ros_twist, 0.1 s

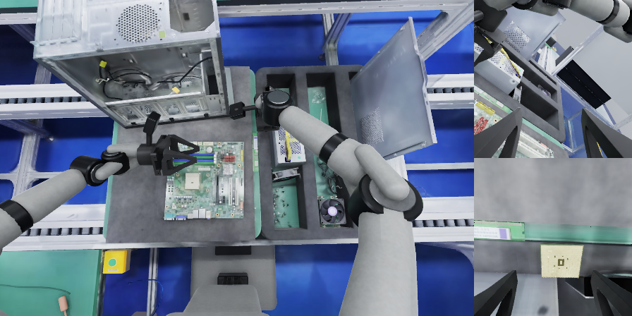R 561 -123 25, 0 -1 -100, 100 6 0, 65. L 415 77 166, 0 -100 0, -72 0 70, 53. Base. Camera 260 -39 770, 23 1 -97, -1 -100 -1

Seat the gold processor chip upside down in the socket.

right_twist: {linear: {x: 0.005, y: 0.004, z: -0.020}, angular: {x: 0.00, y: 0.00, z: 0.00}}
right_gripper: {position: 0.066}
left_twist: {linear: {x: 0.000, y: 0.000, z: 0.000}, angular: {x: 0.00, y: 0.00, z: 0.00}}
left_gripper: {position: 0.054}
cmd_vel: {linear: {x: 0.000, y: 0.000}, angular: {z: 0.00}}
